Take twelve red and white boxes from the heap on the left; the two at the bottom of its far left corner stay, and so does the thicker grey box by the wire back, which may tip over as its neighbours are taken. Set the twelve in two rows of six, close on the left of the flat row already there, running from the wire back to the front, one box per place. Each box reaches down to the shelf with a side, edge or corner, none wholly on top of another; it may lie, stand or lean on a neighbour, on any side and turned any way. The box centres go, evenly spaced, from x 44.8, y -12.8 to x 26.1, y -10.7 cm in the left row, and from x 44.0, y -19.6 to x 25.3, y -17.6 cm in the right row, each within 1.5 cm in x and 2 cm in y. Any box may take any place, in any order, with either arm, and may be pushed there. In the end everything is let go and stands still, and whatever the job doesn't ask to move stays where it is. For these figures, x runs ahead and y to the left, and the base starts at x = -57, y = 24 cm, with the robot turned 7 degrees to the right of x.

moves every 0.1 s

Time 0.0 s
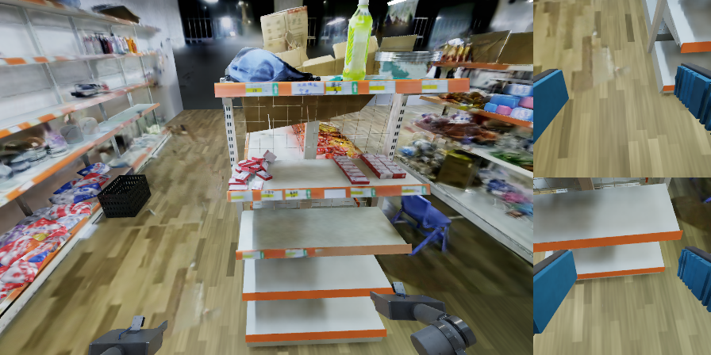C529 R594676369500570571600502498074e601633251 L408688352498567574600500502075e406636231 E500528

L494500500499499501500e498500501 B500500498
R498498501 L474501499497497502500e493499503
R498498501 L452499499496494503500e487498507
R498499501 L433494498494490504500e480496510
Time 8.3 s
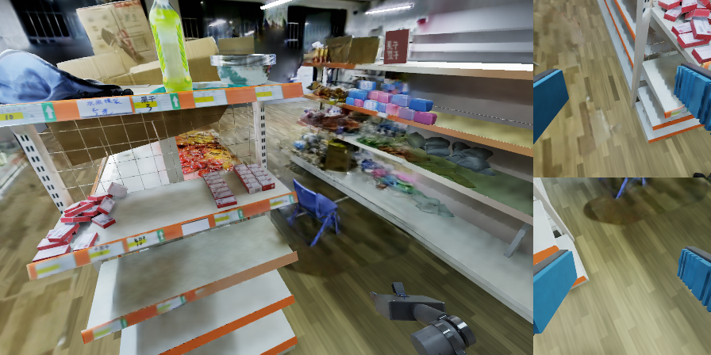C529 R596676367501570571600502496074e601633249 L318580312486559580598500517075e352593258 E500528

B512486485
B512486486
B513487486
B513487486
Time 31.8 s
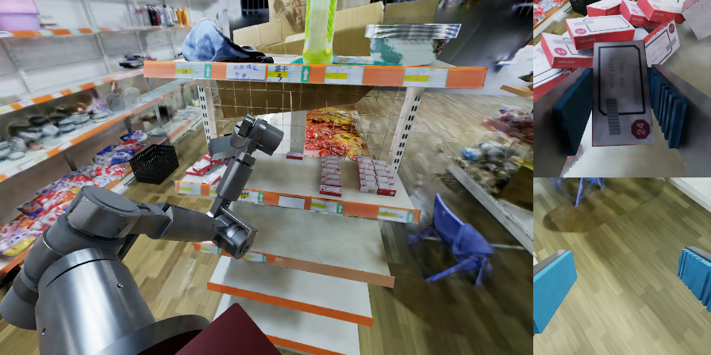C534 R666677253553570547565502424074e583634169 L466602433469565569592501539035e470604350 E548533

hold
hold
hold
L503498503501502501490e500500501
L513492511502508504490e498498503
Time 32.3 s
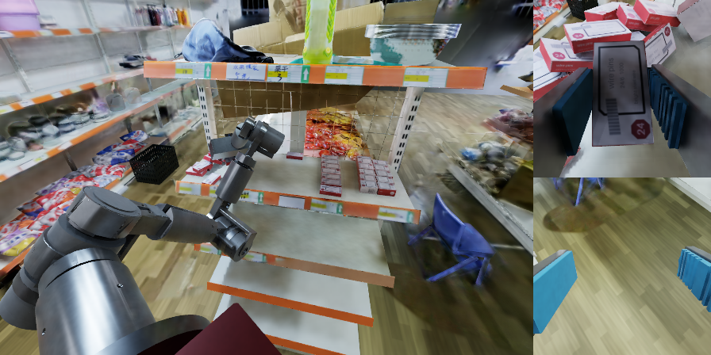C534 R666677253553570547565502424074e583634169 L467600434470563572593503536035e469605350 E548533

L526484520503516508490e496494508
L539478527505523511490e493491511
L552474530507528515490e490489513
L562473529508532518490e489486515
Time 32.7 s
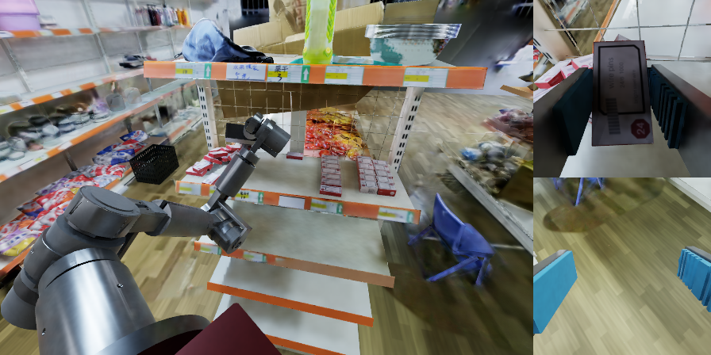C534 R666677253553570547565502424074e583634169 L486591446489552584598521500035e466601355 E548533

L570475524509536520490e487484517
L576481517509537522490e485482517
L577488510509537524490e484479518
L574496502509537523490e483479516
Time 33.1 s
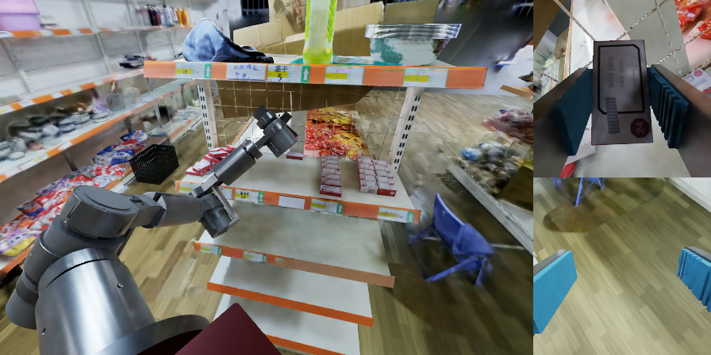C534 R666677253553570547565502424074e583634169 L519584453522543588570555455035e460592362 E548533

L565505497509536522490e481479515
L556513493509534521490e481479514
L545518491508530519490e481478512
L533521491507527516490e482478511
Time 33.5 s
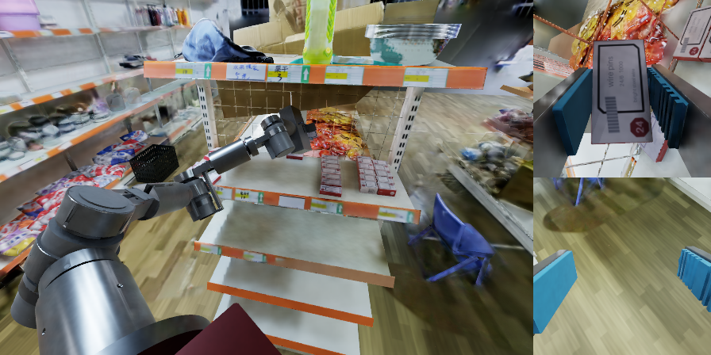C534 R666677253553570547565502424074e583634169 L542590451550544574521577440035e452583368 E548533

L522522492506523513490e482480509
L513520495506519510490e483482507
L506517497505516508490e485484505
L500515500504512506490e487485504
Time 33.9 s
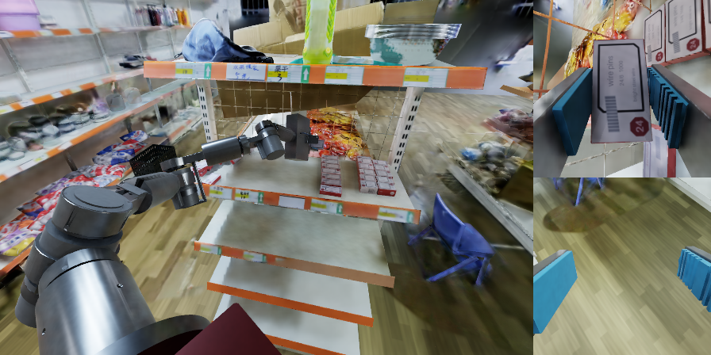C534 R666677253553570547565502424074e583634169 L548598449562547562492583445035e445576370 E548533

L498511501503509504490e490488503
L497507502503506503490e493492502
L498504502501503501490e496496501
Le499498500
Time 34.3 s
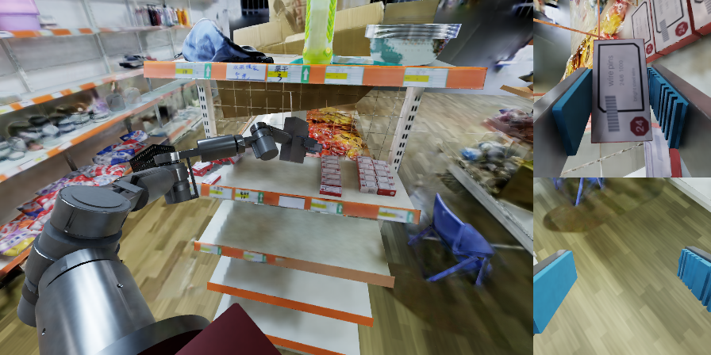C534 R666677253553570547565502424074e583634169 L547601449565548559485584448035e442572371 E548533

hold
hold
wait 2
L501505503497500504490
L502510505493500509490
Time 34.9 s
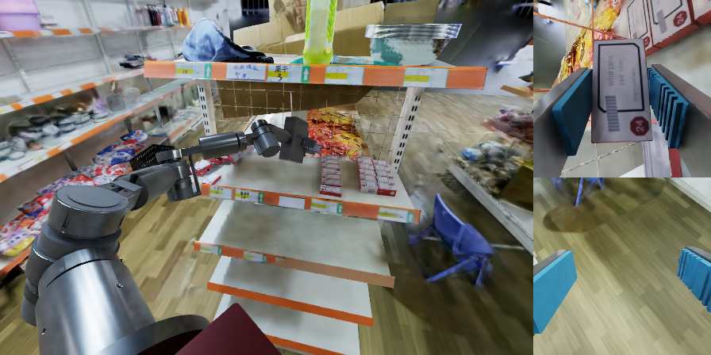C534 R666677253553570547565502424074e583634169 L546603451563553557481582446035e445570371 E548533

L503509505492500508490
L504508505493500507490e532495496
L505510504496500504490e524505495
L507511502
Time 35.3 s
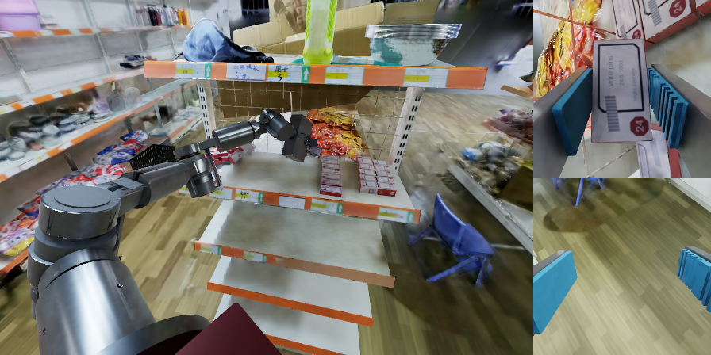C534 R666677253553570547565502424074e583634169 L548607453558562553474575439035e455568370 E548533

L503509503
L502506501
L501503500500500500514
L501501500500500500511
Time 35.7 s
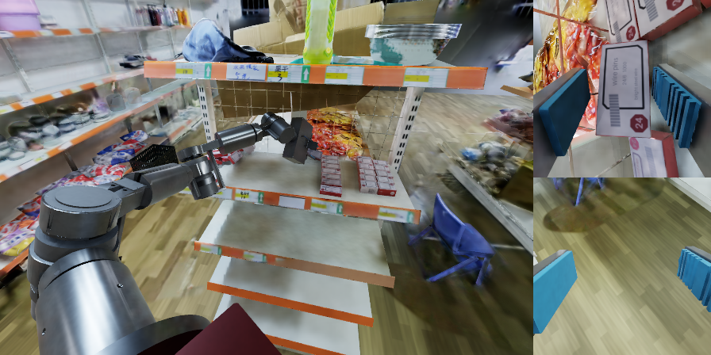C534 R666677253553570547565502424074e583634169 L549609454558562553474575439045e457569370 E548533

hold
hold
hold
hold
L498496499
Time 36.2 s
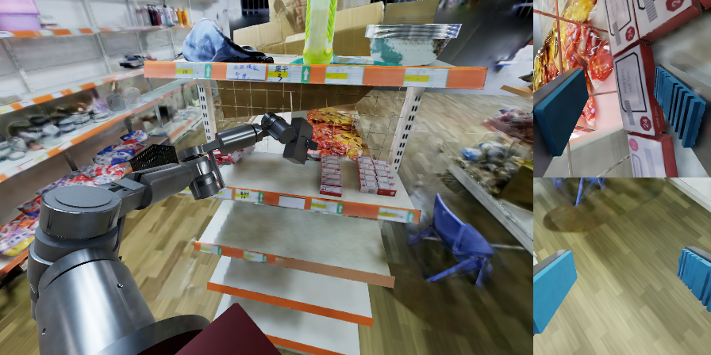C534 R666677253553570547565502424074e583634169 L549609454558562552474575439046e457569370 E548533

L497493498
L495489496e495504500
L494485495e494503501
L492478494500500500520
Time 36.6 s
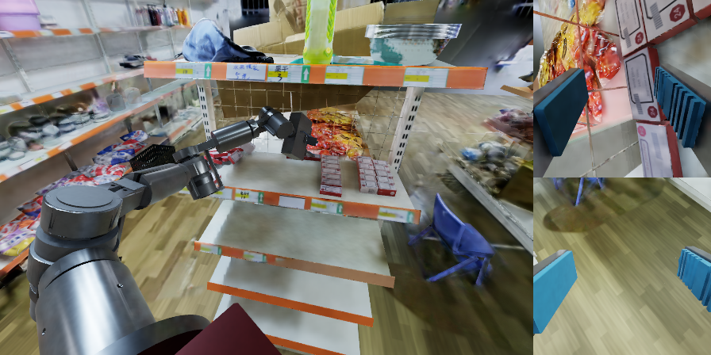C534 R666677253553570547565502424074e583634169 L547603452558562552474575440054e454569370 E548533

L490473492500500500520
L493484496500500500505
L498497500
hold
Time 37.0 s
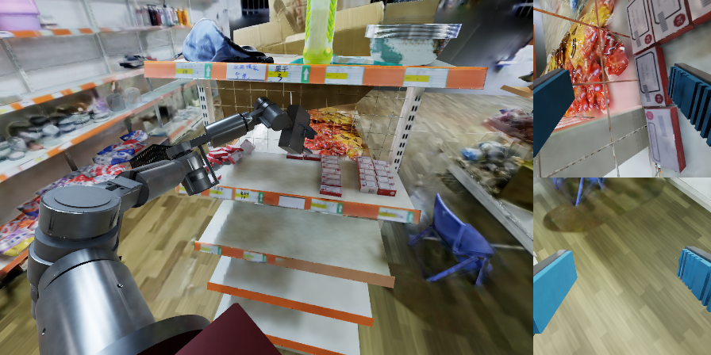C534 R666677253553570547565502424074e583634169 L545597450559562553475576440066e451567371 E548533

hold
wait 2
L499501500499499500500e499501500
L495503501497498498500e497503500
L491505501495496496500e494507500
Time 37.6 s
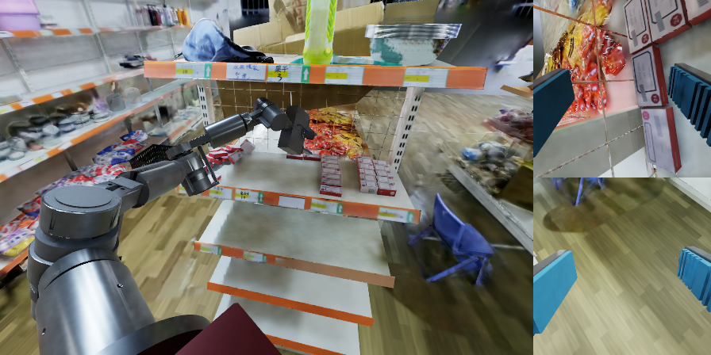C534 R666677253553570547565502424074e583634169 L543598450559562552477574437066e450568371 E548533

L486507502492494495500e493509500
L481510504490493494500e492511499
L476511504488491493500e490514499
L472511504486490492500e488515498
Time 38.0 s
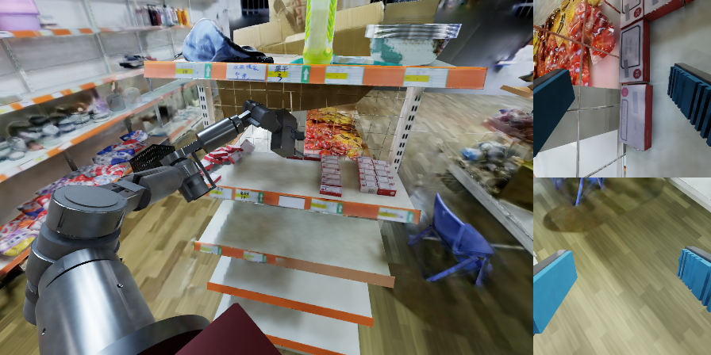C534 R666677253553570547565502424074e583634169 L534602452559564549492565424066e446573370 E548533

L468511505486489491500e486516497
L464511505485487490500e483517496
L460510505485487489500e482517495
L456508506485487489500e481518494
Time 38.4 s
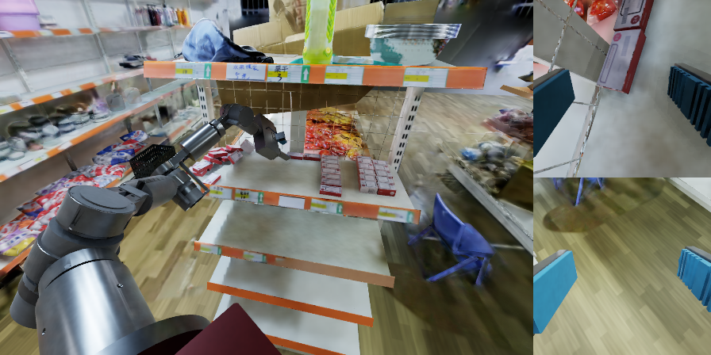C534 R666677253553570547565502424074e583634169 L518607453561565546517545413066e439581368 E548533

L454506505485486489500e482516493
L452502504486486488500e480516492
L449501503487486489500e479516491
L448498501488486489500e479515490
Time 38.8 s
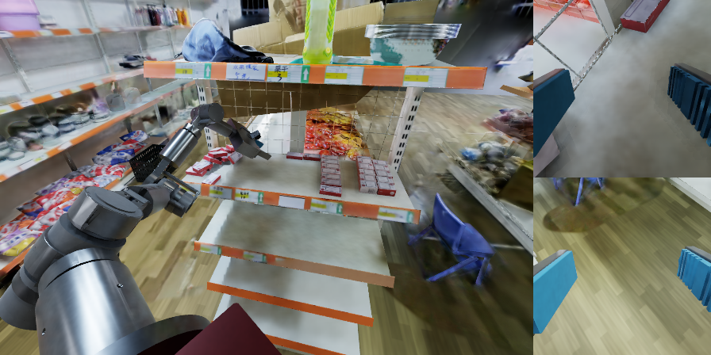C534 R666677253553570547565502424074e583634169 L497607454563563546542522412066e430587365 E548533

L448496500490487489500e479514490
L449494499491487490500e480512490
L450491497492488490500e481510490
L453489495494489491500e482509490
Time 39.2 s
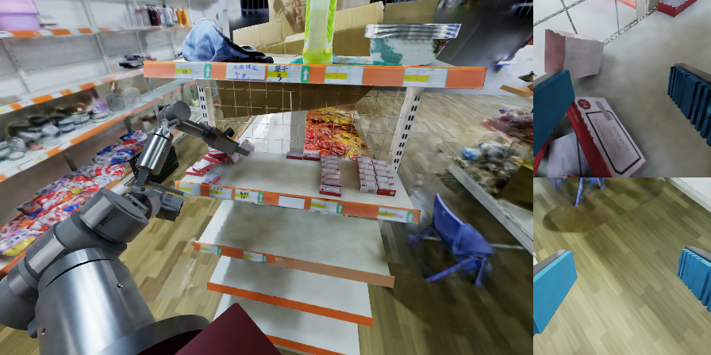C534 R666677253553570547565502424074e583634169 L475604453564559550560503420066e422592360 E548533

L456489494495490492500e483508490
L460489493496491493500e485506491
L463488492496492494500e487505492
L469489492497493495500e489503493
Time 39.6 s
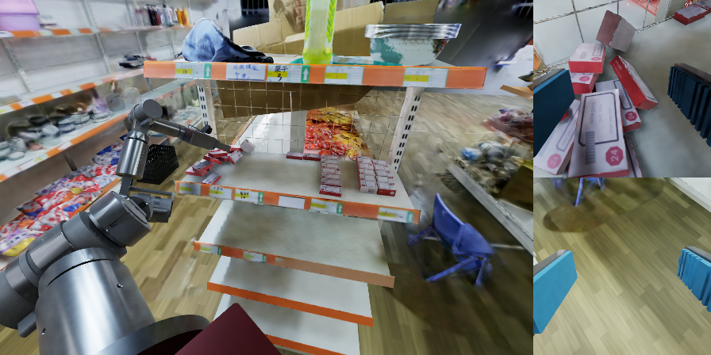C534 R666677253553570547565502424074e583634169 L458599449563555555570492429066e416594357 E548533

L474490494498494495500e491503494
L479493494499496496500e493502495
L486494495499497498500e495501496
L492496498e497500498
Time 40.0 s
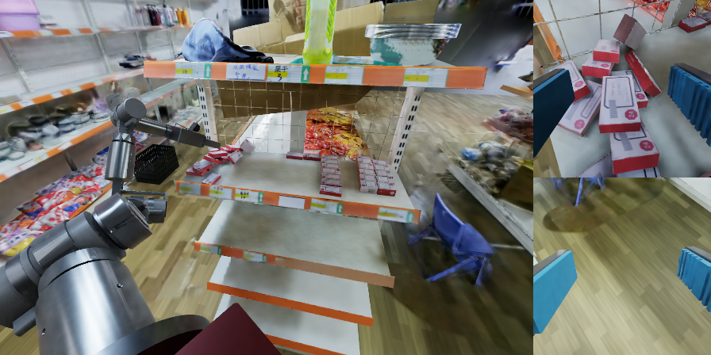C534 R666677253553570547565502424074e583634169 L450595447562553558573488433066e413595355 E548533

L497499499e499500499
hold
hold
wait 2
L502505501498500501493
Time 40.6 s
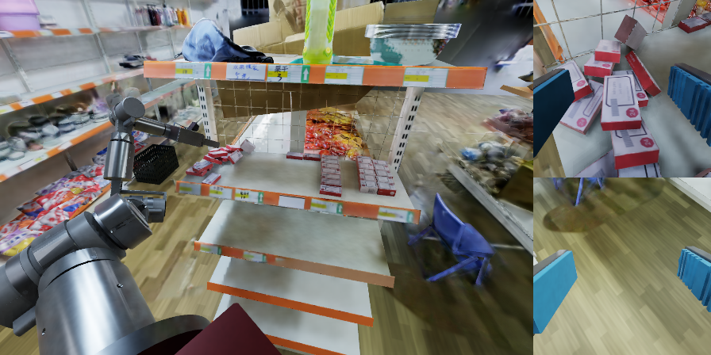C534 R666677253553570547565502424074e583634169 L450595447562554558573488433064e412594355 E548533

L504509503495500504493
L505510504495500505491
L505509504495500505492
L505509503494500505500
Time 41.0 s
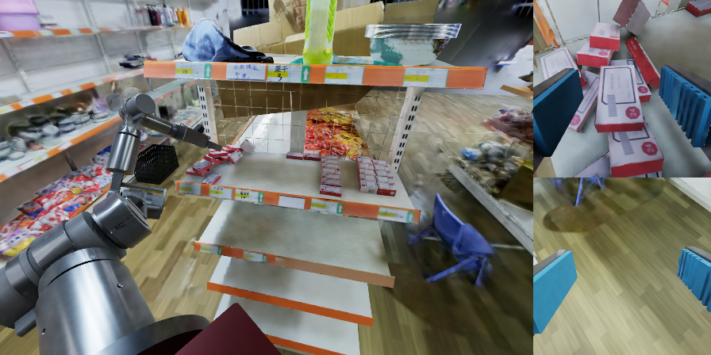C534 R666677253553570547565502424074e583634169 L452600448558562552574487434053e412590357 E548533

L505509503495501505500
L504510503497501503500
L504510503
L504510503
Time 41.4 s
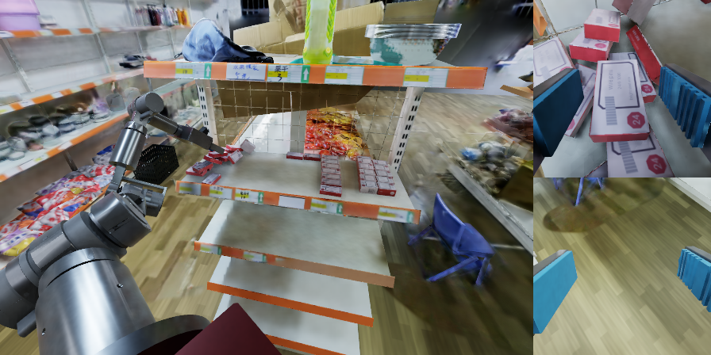C534 R666677253553570547565502424074e583634169 L454604450556566550574487434053e412588358 E548533

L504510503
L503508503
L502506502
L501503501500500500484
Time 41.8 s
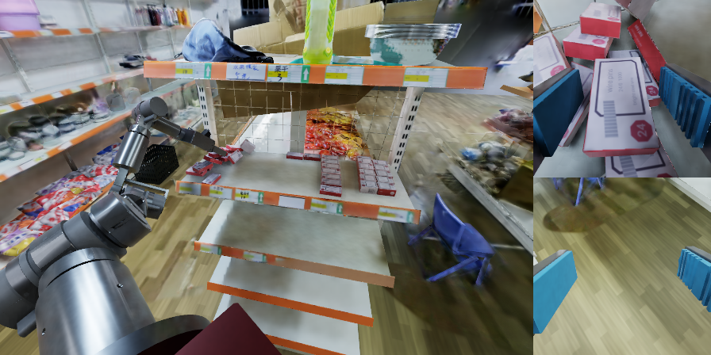C534 R666677253553570547565502424074e583634169 L455606451556566550574487434053e413589358 E548533

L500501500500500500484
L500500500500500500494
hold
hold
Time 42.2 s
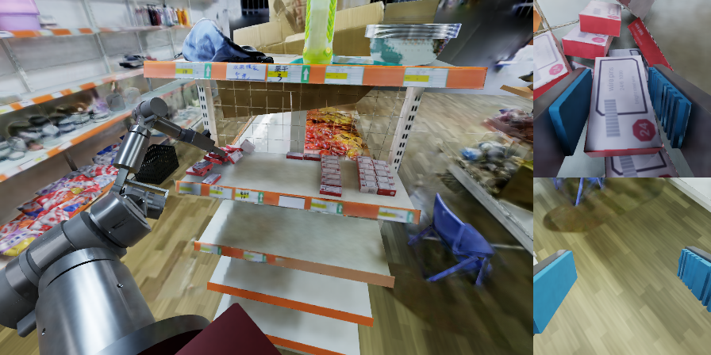C534 R666677253553570547565502424074e583634169 L455607451556566550574487434037e413589358 E548533

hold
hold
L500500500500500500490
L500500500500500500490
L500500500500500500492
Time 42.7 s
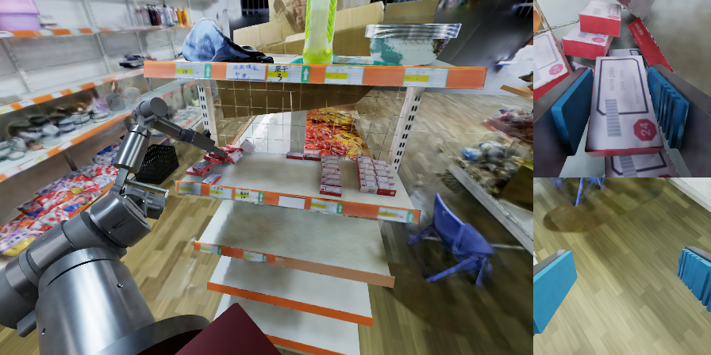C534 R666677253553570547565502424074e583634169 L455607451556566550574487434036e413589358 E548533

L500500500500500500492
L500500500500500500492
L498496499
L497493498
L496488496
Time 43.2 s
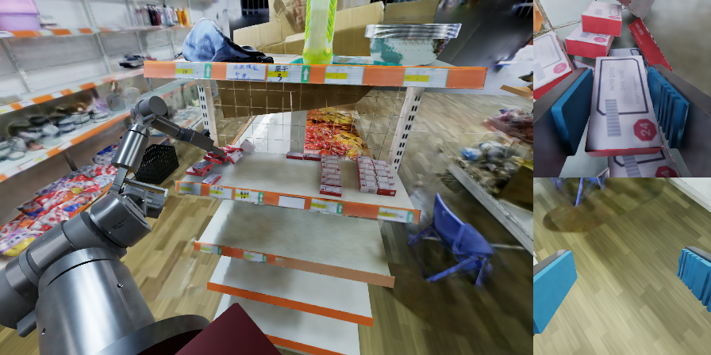C534 R666677253553570547565502424074e583634169 L454605450556567549574487434036e412589358 E548533

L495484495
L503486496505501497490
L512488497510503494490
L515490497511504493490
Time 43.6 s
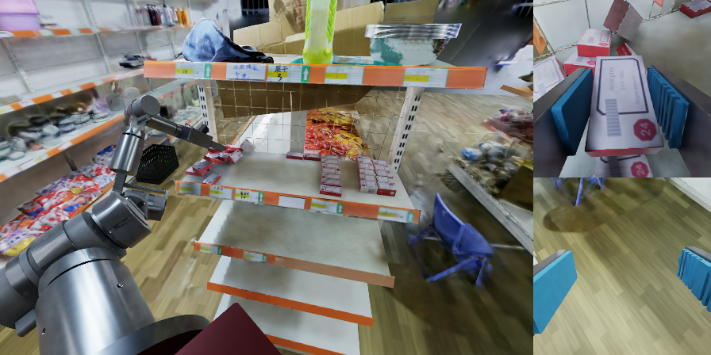C534 R666677253553570547565502424074e583634169 L457599448561558554571490431036e413592356 E548533

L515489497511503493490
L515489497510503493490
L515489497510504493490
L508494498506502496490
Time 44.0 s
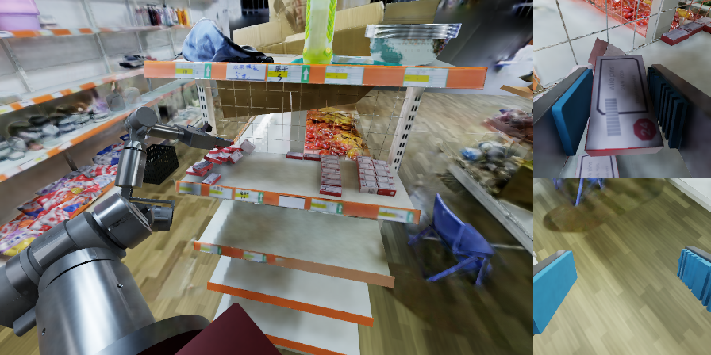C534 R666677253553570547565502424074e583634169 L463594447569544558567494426036e417600353 E548533

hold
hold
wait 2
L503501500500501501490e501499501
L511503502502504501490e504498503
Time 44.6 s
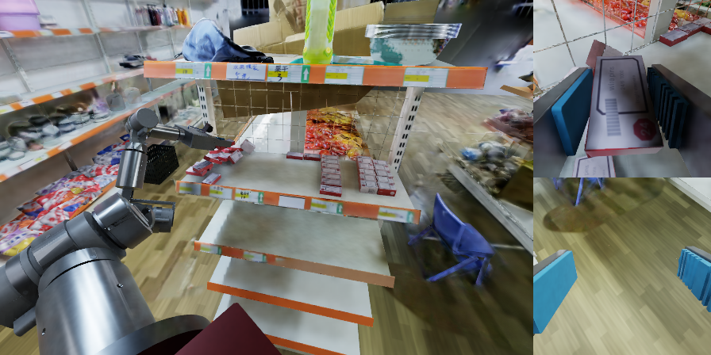C534 R666677253553570547565502424074e583634169 L464595448569543558566496425036e418601353 E548533

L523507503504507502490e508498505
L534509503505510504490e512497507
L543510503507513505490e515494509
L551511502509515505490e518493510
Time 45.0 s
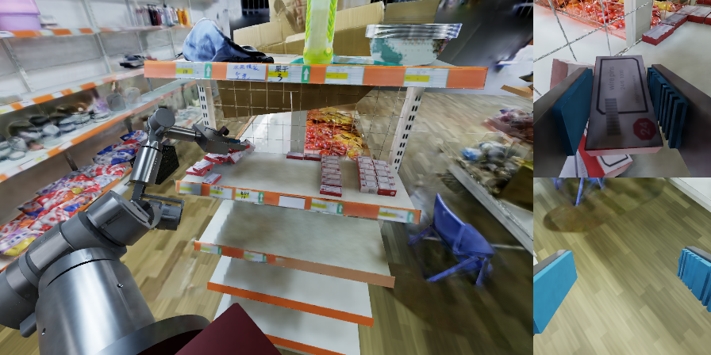C534 R666677253553570547565502424074e583634169 L480599449575543550552508415036e423599357 E548533

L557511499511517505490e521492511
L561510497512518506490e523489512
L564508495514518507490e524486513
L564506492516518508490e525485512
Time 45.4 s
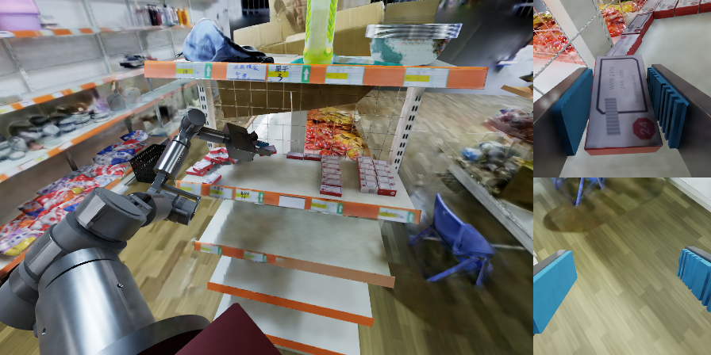C534 R666677253553570547565502424074e583634169 L507603448582543536525531408036e433594362 E548533

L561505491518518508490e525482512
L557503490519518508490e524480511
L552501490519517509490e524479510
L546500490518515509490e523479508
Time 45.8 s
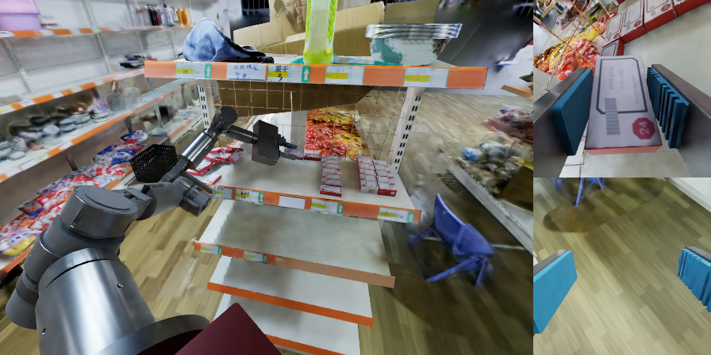C534 R666677253553570547565502424074e583634169 L531605445584546527494558418036e443585367 E548533

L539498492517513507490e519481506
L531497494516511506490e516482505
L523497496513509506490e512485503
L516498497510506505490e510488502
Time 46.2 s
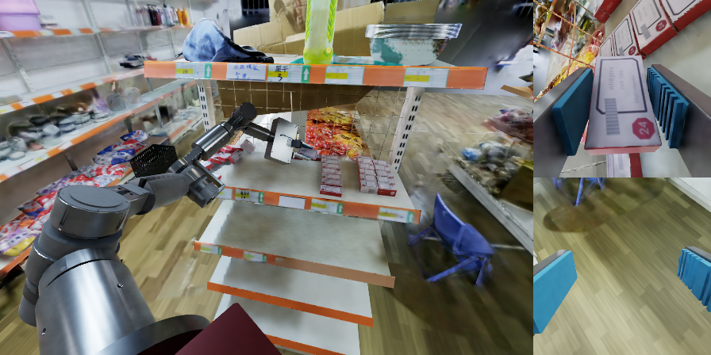C534 R666677253553570547565502424074e583634169 L543604443583549524476572435036e449578369 E548533

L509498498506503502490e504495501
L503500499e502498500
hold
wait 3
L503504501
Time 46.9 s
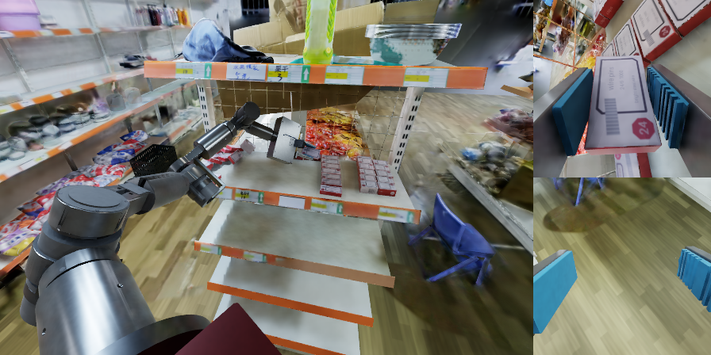C534 R666677253553570547565502424074e583634169 L545604443583550524474574438036e450578369 E548533

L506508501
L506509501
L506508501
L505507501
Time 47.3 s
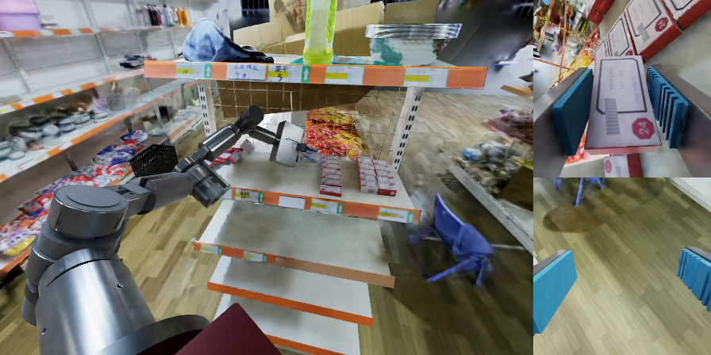C534 R666677253553570547565502424074e583634169 L547608443583550524474574438036e453578369 E548533

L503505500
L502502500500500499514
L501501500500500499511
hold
